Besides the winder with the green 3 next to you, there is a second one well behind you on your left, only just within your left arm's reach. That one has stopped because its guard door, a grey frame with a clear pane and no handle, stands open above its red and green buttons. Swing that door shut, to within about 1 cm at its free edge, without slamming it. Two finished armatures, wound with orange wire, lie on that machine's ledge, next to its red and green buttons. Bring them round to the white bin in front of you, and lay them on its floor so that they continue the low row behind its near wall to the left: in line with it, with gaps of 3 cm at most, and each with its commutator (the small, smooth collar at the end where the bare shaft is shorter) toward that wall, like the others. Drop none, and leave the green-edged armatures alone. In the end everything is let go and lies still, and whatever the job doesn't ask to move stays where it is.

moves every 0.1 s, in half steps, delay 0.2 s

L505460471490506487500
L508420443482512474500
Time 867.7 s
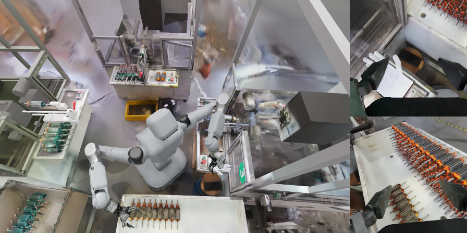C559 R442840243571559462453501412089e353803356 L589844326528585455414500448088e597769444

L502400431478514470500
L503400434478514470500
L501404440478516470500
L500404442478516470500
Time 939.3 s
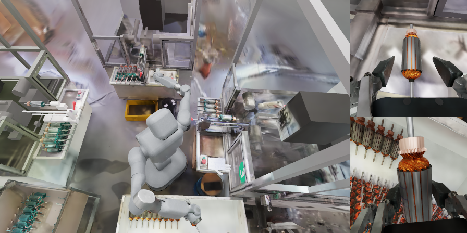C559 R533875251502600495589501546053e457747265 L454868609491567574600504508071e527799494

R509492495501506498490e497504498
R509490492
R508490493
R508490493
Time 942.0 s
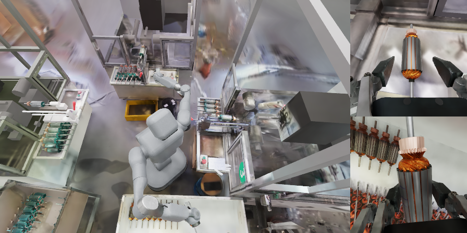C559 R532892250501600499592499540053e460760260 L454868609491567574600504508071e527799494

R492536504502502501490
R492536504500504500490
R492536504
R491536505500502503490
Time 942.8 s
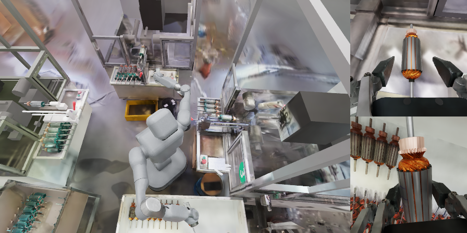C559 R531903250501600499593499536053e463766259 L454868609491567574600504508071e527799494

R492536504502504501490
R492536504
R492536504500502503490
R491536505500504503490
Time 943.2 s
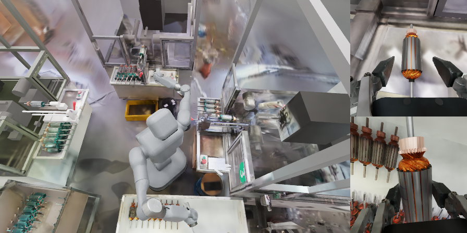C559 R531909250501600500594499534053e464770258 L454868609491567574600504508071e527799494

R491536505
R491536508502504501490
R492536507502504501490
R492536507502506501490
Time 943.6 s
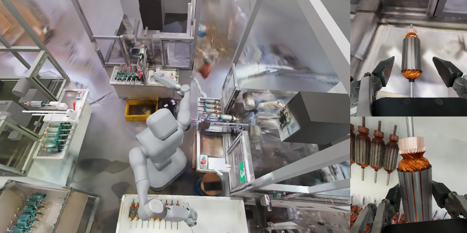C559 R530915250501600500595500531053e466774258 L454868609491567574600504508071e527799494

R492536507502506501490
R491536508502506501490
R491536508502508501490
R493536510502508501490
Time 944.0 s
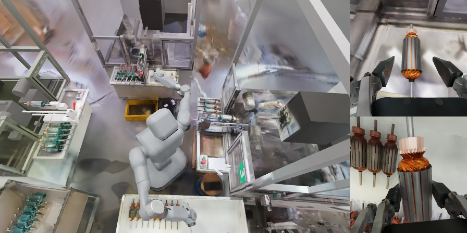C559 R529921250501600500596499527053e467778258 L454868609491567574600504508071e527799494

R493536510500510500490
R494536511500510500490
R493534512502508501490
R496534512502510501490
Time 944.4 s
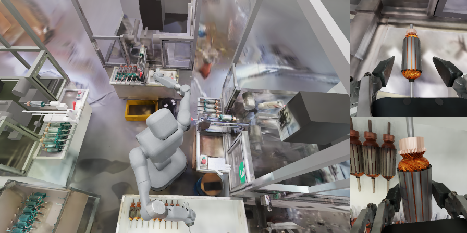C559 R529927250501600499598499519053e467782258 L454868609491567574600504508071e527799494

R496534512502510501490
R496536512502510501490
R496536512502510501490
R496534512502510501490
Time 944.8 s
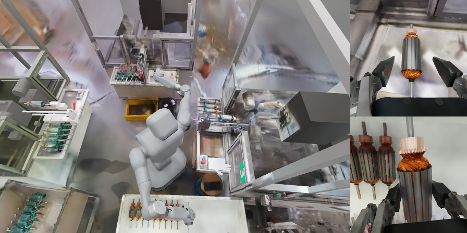C559 R528932251501600499599499512053e468787258 L454868609491567574600504508071e527799494

R496534512502508501490
R496534515502506501490
R496536515500508500490
R496536515501508498490
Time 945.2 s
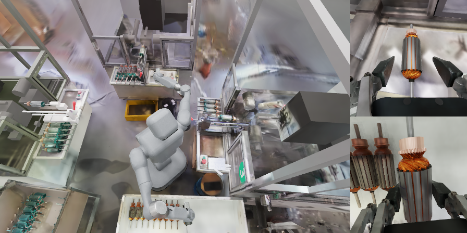C559 R527938252500600499600500504053e469792258 L454868609491567574600504508071e527799494

R493534515503506500490
R493534515
R498532516
R498532519
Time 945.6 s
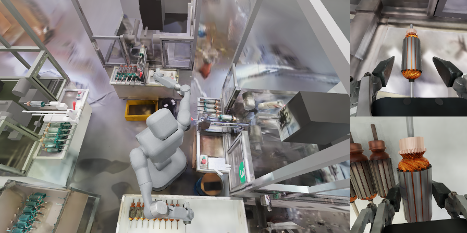C559 R527944253501600500600499499053e470796259 L454868609491567574600504508071e527799494

R497530518
R496528515
R496520512e496524502
R497520510e494524501
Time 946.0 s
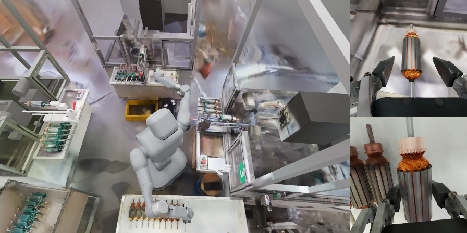C559 R527949255501600500600499498053e471800260 L454868609491567574600504508071e527799494

R496520512
R494522511
R497520510
R499518512
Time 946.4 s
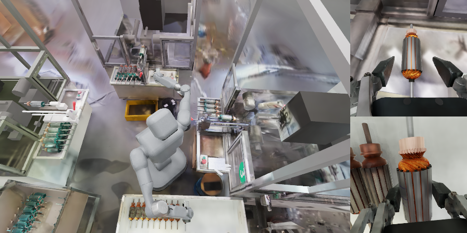C559 R527952255501600500600499498053e471804260 L454868609491567574600504508071e527799494

R497516510
R497516510
R497514510
R497514510
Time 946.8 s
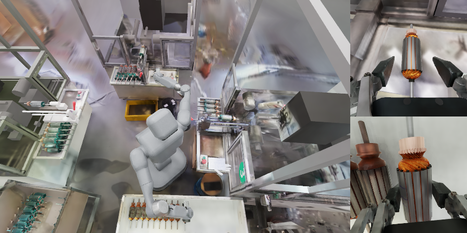C559 R527955255501600500600499498053e471806261 L454868609491567574600504508071e527799494

R497516510
R497516510e495520504
R497514510e493520502
R496514512
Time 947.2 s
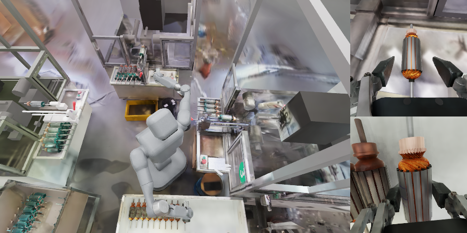C559 R527957255501600499600499499053e472807261 L454868609491567574600504508071e527799494

R495514509
R494516508
R497516510
R499512512502500501514
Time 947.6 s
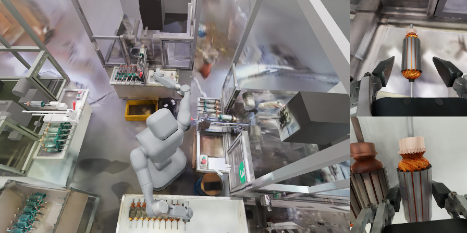C559 R527959255501600499600499498053e471810262 L454868609491567574600504508071e527799494

R499506512502500501510
R499504512502498501509
R489510514
R486512515
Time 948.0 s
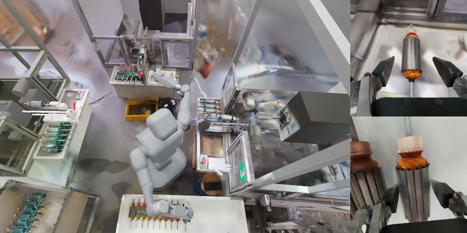C559 R528959255502600499600498498061e471810262 L454868609491567574600504508071e527799494

R486510512
R491506508
R496504505
R498502503
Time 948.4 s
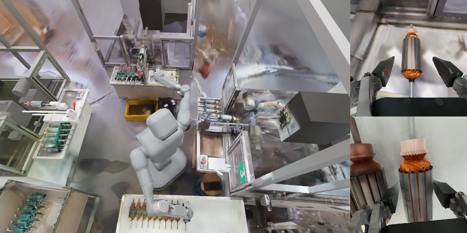C559 R527960256501600500600499498062e471811262 L454868609491567574600504508071e527799494

hold
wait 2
R500488500
R500476500
R501472496
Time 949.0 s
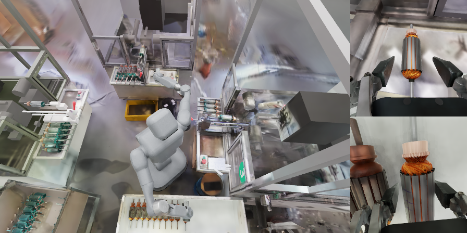C559 R527960257500600500600500499062e471810262 L454868609491567574600504508071e527799494

R502472494
R502470497
R502466497
R502466497
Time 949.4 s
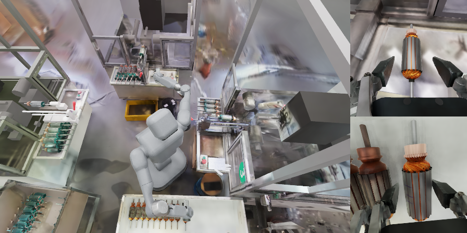C559 R526955257500600500600500499062e470807261 L454868609491567574600504508071e527799494

R502468497
R504468498
R504466498
R504466498
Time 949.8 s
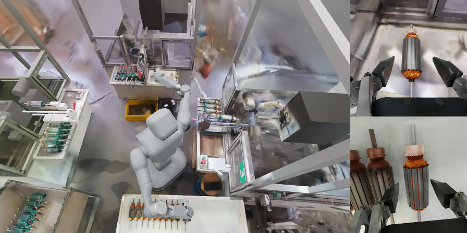C559 R526949257500600500600500499062e469802259 L454868609491567574600504508071e527799494

R504466498
R504478498
R504488498
R501496498
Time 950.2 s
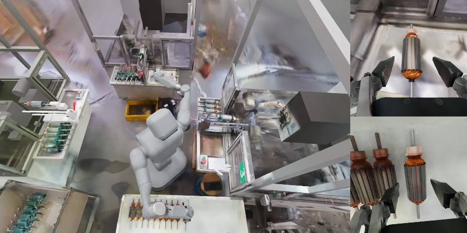C559 R526944257500600500600500499062e467798258 L454868609491567574600504508071e527799494

R502498497
R502498497
R502498497
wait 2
R496494495e497494498
R485480486499500502500e491480495
R467460474501500506500e483460492
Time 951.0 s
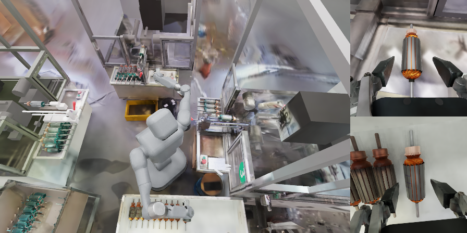C559 R527943256500600500600500499062e466796258 L454868609491567574600504508071e527799494

R448440465501500508500e473440489
R433420453500502510500e463420489
R419406455501502511500e453406492
R403392458503502512500e441396498
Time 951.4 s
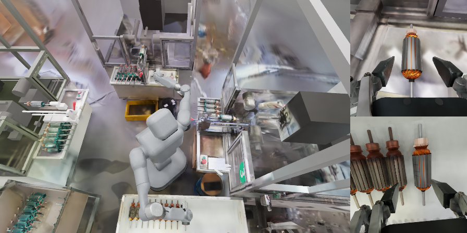C559 R519934251496600501600504498062e462788256 L454868609491567574600504508071e527799494

R393382468506504512500e428392505
R388374485510506510500e416390514
R385374505512508507500e405392522
R386376526515510507500e396400534
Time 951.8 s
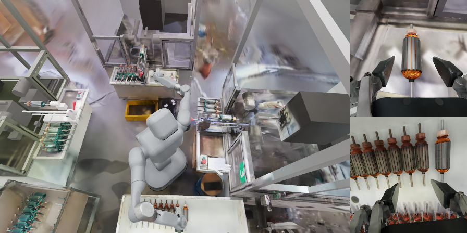C559 R499912245487599506599513496062e450768256 L454868609491567574600504508071e527799494

R391382550520508503500e390412541
R404390570522506497500e384424549
R417400588525506494500e383440554
R432410604527502491500e386458556
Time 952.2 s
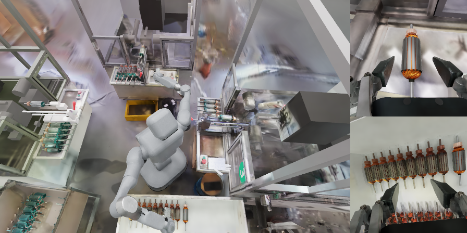C559 R477888253484597520598517493062e430750263 L454868609491567574600504508071e527799494

R447420611525498487500e389472556
R462430615525496484500e395488555
R475436615526494482500e407500549
R484444609525490481500e419510543
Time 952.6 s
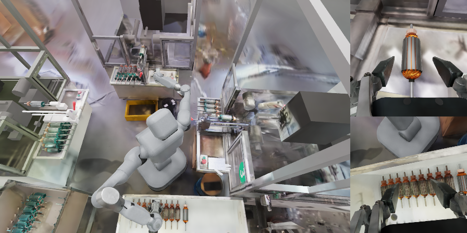C559 R464870274491592538599512495062e407742273 L454868609491567574600504508071e527799494

R490454598522488481500e431516538
R493462588518490483500e441520530
R496468570515490487500e455518523
R500476553510492490500e471514515
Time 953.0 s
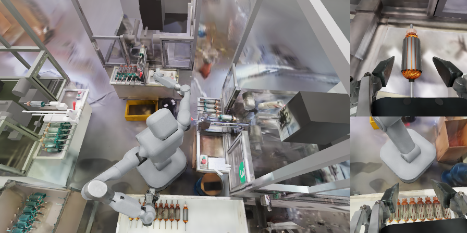C559 R461859295499585553600500503062e392743281 L454868609491567574600504508071e527799494

R500488530505496494500e483508509
R499496514e492504504
R498500506
hold
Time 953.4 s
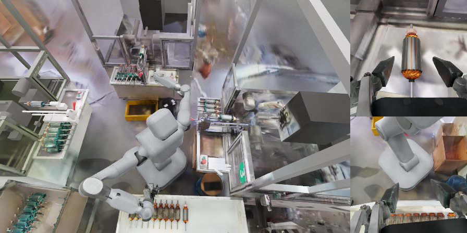C559 R461855304502582558600493507062e386746285 L454868609491567574600504508071e527799494

hold
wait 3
R496506502502498501500e504500495
R483522509502494504500e510504487
R467544520503492510500e514510478
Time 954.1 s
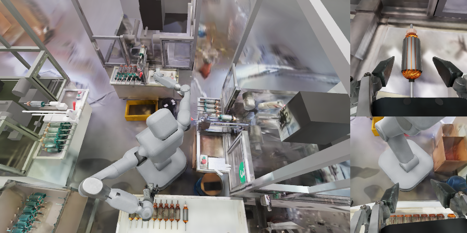C559 R460856304502581558600493507062e386746284 L454868609491567574600504508071e527799494

R449562537506488515500e520518470
R431574553509484517500e525526461
R415580568512480517500e527534458
R403580584515476517500e530542455
